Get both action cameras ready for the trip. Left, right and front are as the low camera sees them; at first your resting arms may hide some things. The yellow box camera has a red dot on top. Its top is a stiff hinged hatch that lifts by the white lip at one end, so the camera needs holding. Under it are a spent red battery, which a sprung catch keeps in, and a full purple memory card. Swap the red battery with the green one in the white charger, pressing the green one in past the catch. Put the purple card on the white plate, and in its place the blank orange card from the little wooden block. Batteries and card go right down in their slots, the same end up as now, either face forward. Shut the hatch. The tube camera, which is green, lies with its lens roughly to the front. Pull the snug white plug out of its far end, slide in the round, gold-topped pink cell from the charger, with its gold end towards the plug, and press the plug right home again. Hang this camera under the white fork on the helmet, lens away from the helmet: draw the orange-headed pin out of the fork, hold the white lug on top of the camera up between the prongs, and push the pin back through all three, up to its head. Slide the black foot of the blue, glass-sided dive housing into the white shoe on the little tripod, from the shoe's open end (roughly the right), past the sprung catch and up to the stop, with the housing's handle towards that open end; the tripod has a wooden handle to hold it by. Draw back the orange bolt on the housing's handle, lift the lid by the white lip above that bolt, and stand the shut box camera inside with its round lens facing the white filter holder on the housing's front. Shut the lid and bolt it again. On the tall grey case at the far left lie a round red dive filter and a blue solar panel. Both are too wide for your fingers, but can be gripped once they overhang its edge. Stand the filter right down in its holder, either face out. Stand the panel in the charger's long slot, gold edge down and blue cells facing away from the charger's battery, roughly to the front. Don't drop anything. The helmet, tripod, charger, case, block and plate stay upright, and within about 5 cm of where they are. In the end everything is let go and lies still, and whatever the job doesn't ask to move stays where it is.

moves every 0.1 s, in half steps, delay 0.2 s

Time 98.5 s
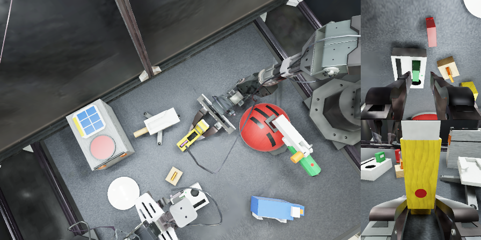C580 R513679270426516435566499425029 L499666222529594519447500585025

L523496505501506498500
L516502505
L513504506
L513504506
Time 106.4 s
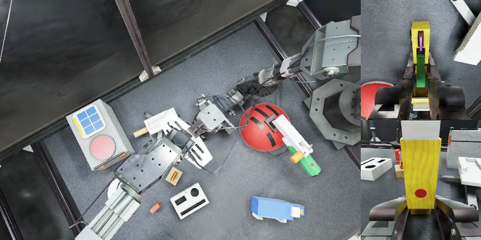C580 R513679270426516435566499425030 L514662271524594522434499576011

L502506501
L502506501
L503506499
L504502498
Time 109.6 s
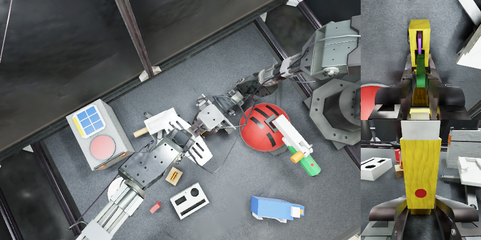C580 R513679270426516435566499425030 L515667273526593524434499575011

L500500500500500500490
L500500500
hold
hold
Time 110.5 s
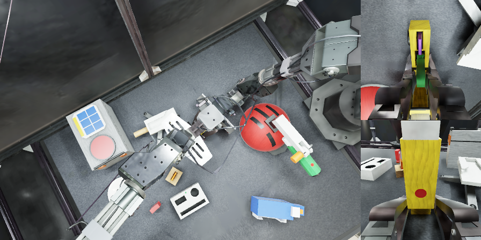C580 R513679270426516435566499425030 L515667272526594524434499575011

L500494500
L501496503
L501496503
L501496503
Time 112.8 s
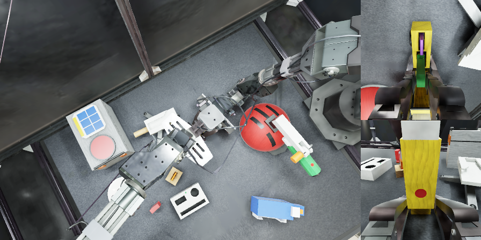C580 R513679270426516435566499425030 L515667272526594522434500575011

L493538493496498502490
L486542492495498504490
L486540492495498504490
L489544491
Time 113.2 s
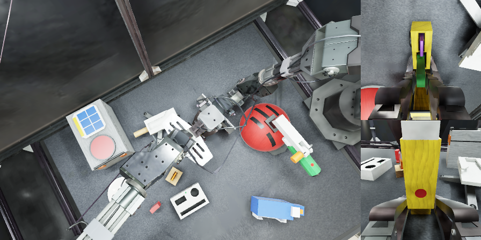C580 R513679271426516435566499425030 L515668272526594523434500575011

L491544492
L491546492496500502490
L490542489
L495534492498500499490
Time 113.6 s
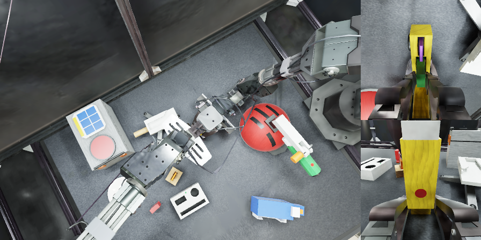C580 R513679271426516435566499425030 L515671272526594523434500575011

L500500500500500500490
hold
hold
L498504499
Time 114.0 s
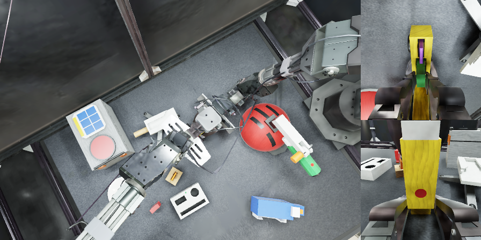C580 R513679271426516435566499425030 L515671272527593524434500575011

L497506501
L500506500
L494520494497498501490
L485536491495498504490
L482546487492498505490
L481552481490500508490
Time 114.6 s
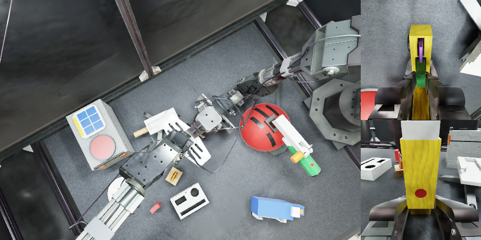C580 R513679271426516435566499425030 L515671272527593524434500575011

L479556480489498507490
L476558478488500509490
L476550478488500509490
L478548479490500508490
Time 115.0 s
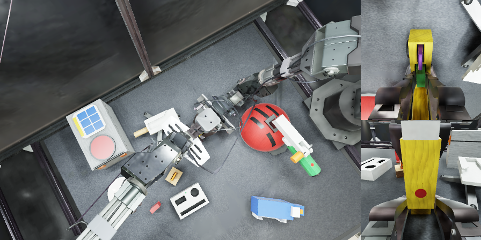C580 R513679270426516435566499425030 L514674272527594523434500575011

L492522490496500502490
L503498502504500498490
hold
L499506497
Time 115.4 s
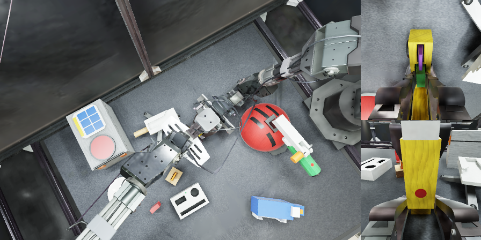C580 R513679270426516435566499425030 L514674272527593523434500575011

L497506498
L497508498
L498508496
L498504496
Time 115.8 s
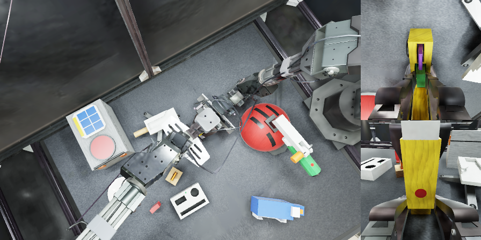C580 R513679271426516435566499425030 L514674272527593524434500575011

L498506496
L498506496
L498506496
L499504497
L499504497
L499504497
L498506496
L499504497
L498506496
L498506496
L498504496
L498506496
L496512495496500502514
L496518495496500502512
L498492496496500502509
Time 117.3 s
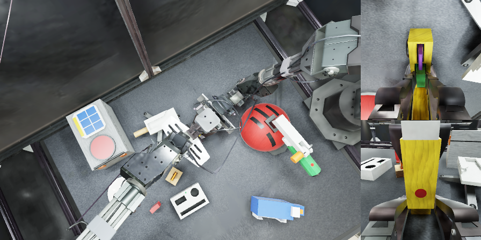C580 R513679271426516435566499425030 L514674272528593525434500575012

L498464496499500502500
L482468487499500502500
L473476483500500500500
L466490479499500502500
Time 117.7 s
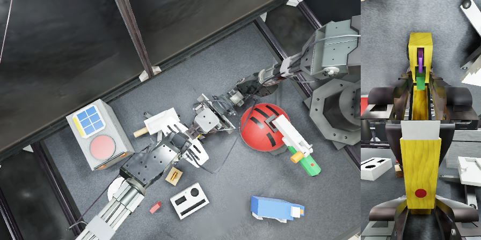C580 R513679271426516435566499425030 L513674271526594523434500575022

L468498480
L472496485499498502500
L477496488
L484496492
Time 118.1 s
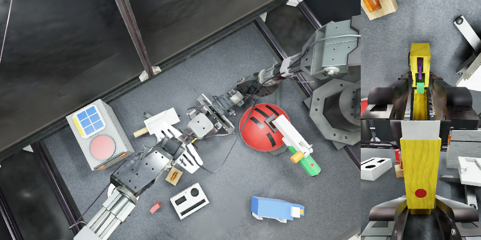C580 R513679271426516435566499425030 L509672267525594522434500575022

L493500496
L500504500503502499500
L503510499
L507512500
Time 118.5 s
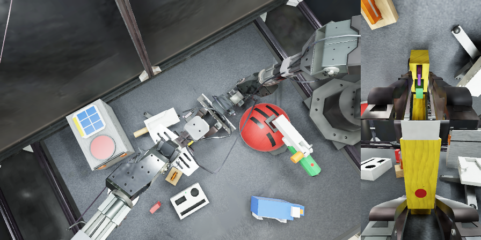C580 R513679271426516435566499425030 L507673266525594522433500574022

L504514498
L500514496
L501510494
L501510494
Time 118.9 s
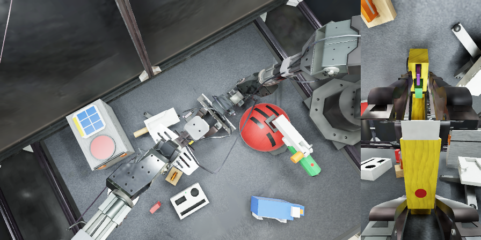C580 R513679271426516435566499425030 L507673267526594524433499574022

L501508494
L501508494
L502506497
L502504497
L499504497
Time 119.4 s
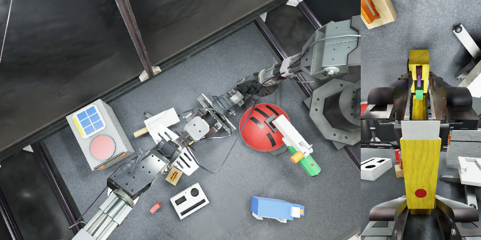C580 R513679271426516435566499425030 L507674267526594523433500575022

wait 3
L503498502500502500478
L506492506503502499478
L502466513504500498490
L501440514505498496500
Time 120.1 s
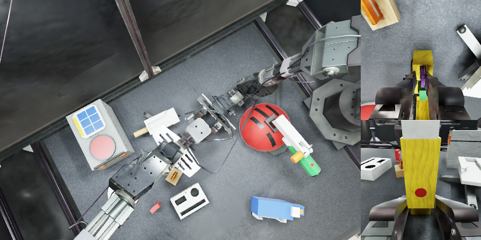C580 R513679270426516435566499425029 L508674266525594522434500576007

L485426493510498499500
L471418475512500503500
L451444461516500508497
L440474456518500509497
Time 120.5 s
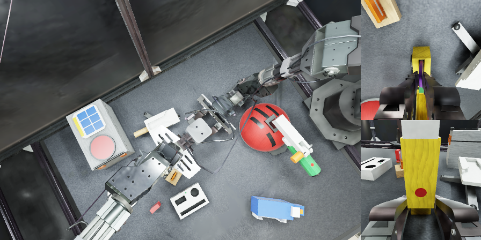C580 R513679270426516435566500425029 L507668264524594524435497576004

L436492459518500509497
L435496460518500509497
L436500459520498510497
L438500460520500510497
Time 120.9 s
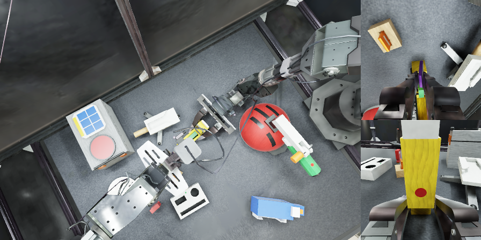C580 R513679270426516435566500425029 L498665257518594530436488576004

L437504457520500510497
L433504457519500511497
L436506459517502510497
L434508458517502510497
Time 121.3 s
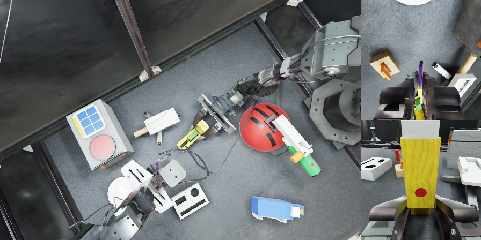C580 R513679270426516435566500425029 L487666249512591540437476574004

L434508458517500510497
L435510456516500512497
L439512458516502512497
L443512463514500511497
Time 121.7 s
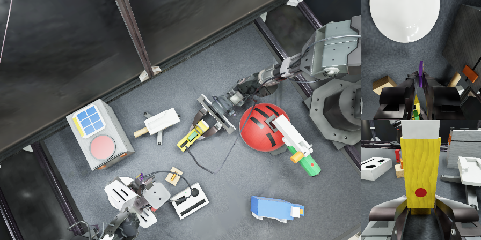C580 R513679270426516435566499425029 L474668239505587550439463570004

L452512468513500510497
L459512475509500508497
L470518484505500508497
L477522491501498505497
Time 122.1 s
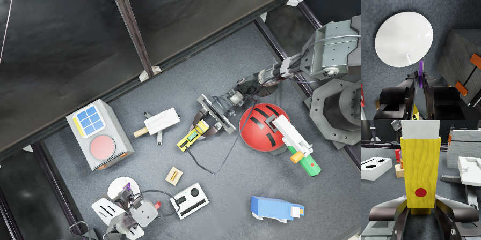C580 R513679270426516435566499425029 L465670233500582557442454567004

L483522494
L487522494501498503497
L487522494
L488520497
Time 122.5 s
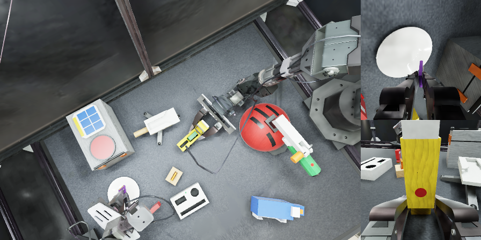C580 R513679270426516435566499425029 L462672231498581558443451566004

L489520495500498504497
L486520496
L490514497
L492510498
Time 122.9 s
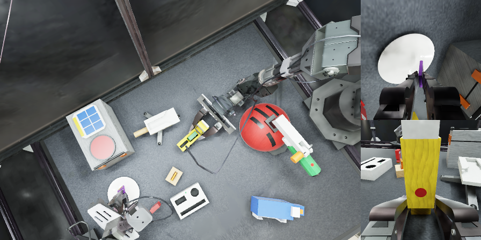C580 R513679270426516435566499425029 L461675230497581559443450566004

L494506499
L494506499
L494506499
L494506499
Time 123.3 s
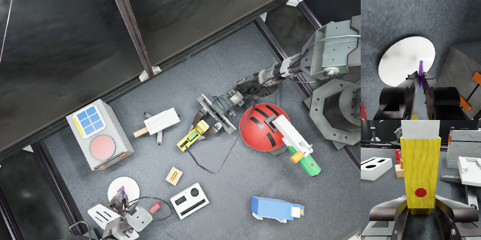C580 R513679270426516435566499425029 L460675230497581559444450566004

L494506499
L496502500
hold
hold
hold
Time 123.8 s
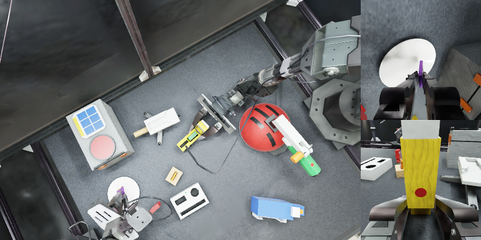C580 R513679270426516435566499425029 L460676230496581559444450566004

hold
L496506502
L493512503498496499497
L495512501
L499512502497498501497
L503514499
L503510499
